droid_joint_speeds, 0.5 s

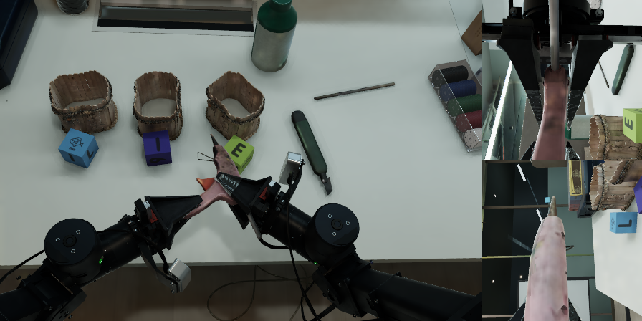R joints 31 84 24 61 -22 90, 301 -33 184, 57 82 1, -3 3 -100, 21. L joints -42 77 22 54 19 92, 264 14 187, 52 -85 -3, -3 2 -100, 18. Camera 2 2 851, 45 -8 -89, -2 -100 8

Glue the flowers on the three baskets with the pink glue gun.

[0.01, -0.01, 0.00, -0.02, 0.01, 0.00, 1.00, 0.02, -0.08, -0.05, -0.02, 0.02, 0.01, 0.25]
